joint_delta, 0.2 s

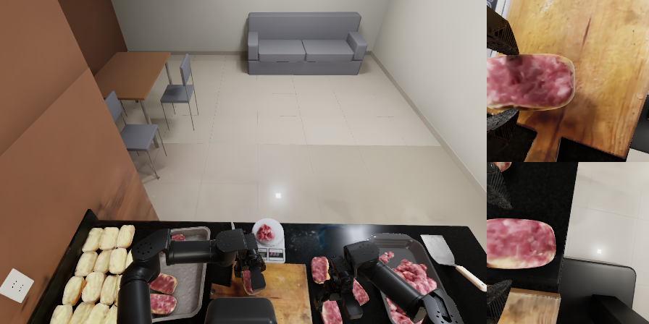R joints -64 -74 79 -102 18 -71 78, 253 -351 58, -25 -4 -97, -15 99 0, 88. L joints -83 23 -96 -105 -12 9 -83, 375 -25 87, 0 0 -100, -26 97 0, 69. Camera -43 -23 1188, 70 3 -71, 3 -100 -1

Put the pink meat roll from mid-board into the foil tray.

R500500500500500500500501 L498501502498501501499496
